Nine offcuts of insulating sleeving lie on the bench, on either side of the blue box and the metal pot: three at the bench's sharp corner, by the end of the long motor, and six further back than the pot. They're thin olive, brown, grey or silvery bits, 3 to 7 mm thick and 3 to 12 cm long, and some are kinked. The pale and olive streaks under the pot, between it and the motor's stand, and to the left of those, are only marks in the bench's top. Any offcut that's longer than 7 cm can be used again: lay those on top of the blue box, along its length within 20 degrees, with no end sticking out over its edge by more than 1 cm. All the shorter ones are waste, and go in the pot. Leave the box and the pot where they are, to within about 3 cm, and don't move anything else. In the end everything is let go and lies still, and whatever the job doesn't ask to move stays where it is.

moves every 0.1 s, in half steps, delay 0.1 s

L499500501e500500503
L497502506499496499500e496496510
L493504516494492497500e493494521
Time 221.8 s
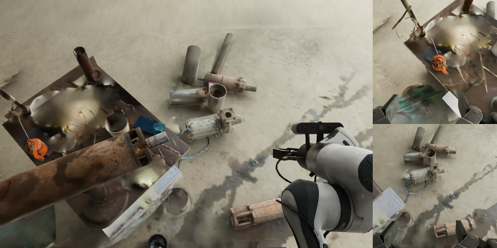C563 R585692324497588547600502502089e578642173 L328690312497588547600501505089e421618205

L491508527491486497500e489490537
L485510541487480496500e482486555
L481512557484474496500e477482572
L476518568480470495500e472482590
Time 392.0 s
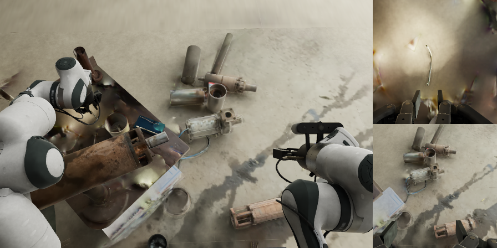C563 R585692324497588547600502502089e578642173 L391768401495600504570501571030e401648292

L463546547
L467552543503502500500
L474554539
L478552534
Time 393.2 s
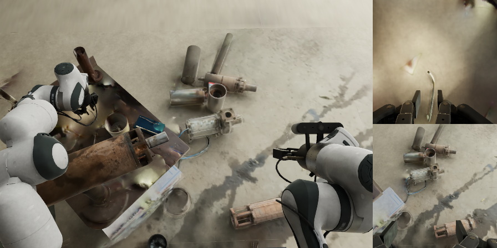C563 R585692324497588547600502502089e578642173 L383782407494600505569500573030e398659298

L499530518
L499524518
L499520518
L499516518
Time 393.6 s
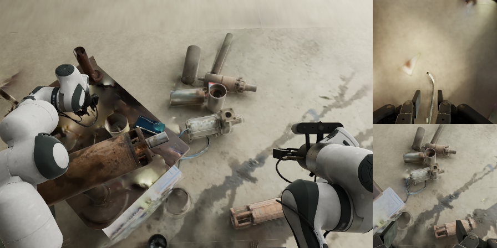C563 R585692324497588547600502502089e578642173 L383784407494600505569500573030e398661299

L500516517
L499512513
L499508507
L497502503
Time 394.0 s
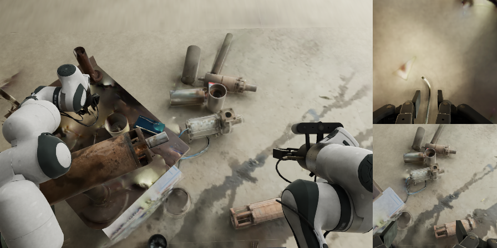C563 R585692324497588547600502502089e578642173 L383786409494600506570500572030e398663300

hold
L500496497
L501496496
L501498496
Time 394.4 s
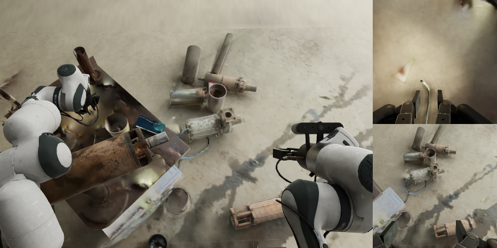C563 R585692324497588547600502502089e578642173 L383786409494600506570500572030e398664300

L501498496
L501498496
L501498496
L501498496
L501498496
L501498496
L501498496
L501498496
L501498496
L501498496
L501498496
L501498496
L501498496
L501502496
L503506497
L501508499
L501512499
L501512501
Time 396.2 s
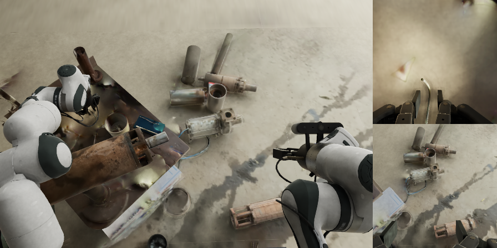C563 R585692324497588547600502502089e578642173 L383787409494600506570500571030e398664300

L500514503
L499512504
L499510507
L497508509
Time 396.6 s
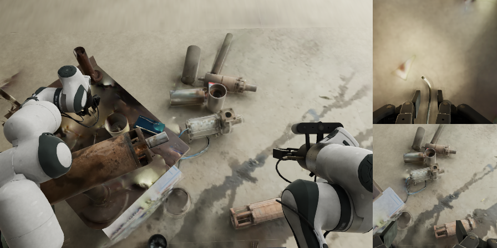C563 R585692324497588547600502502089e578642173 L383787408494600505570500571030e398664300

L497508509
L497508509
L497508509
L497508509
L499508507
L497508506
L499506504
L499506504
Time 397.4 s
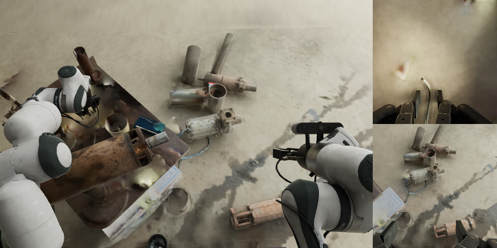C563 R585692324497588547600502502089e578642173 L383787408494600506570500571030e398664300

L499506504
L499506504500498500470
L499506504500498500470
L500506503499498501474
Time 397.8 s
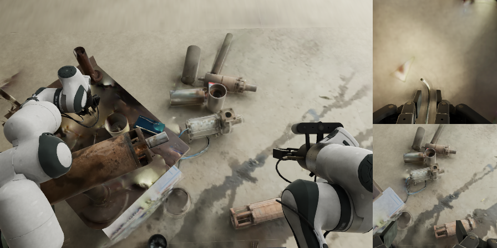C563 R585692324497588547600502502089e578642173 L383787409494600507570499571017e398664301

L500508500499500501484
L500508497497500500494
L499506496
L499506496
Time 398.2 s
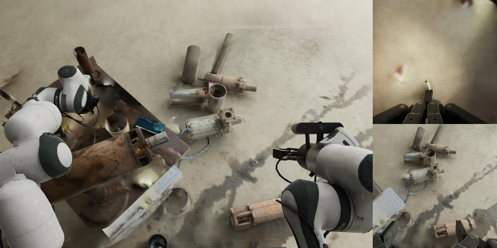C563 R585692324497588547600502502089e578642173 L383787410494600507570499572002e398664300

L499506496
L499506496
L500506494
L500506494
L500506494
L500506494
L500506494
L500506494
L500506494
L500506494
L500506494
L500506494
L500506494
L500474494
L503442494497498500498
L524400495497490500498
L548360496497482500498
L583340494497476500498
L578368489497482500498
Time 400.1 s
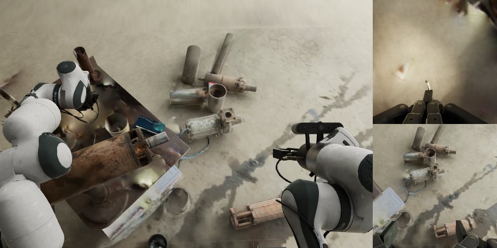C563 R585692324497588547600502502089e578642173 L386777412493599507564499576002e400660299

L592378483496482499498
L591406472494482497498
L593420465494482497498
L594426463496482499498
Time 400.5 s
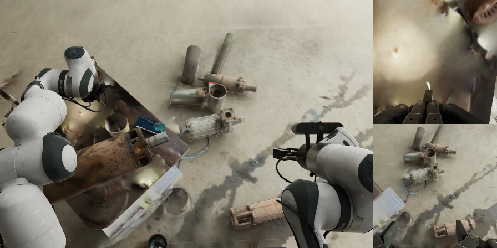C563 R585692324497588547600502502089e578642173 L399764414492599507557499582002e407654297

L573438462496486499498
L574450455496486499498
L578460448496486499498
L588466443496484499498
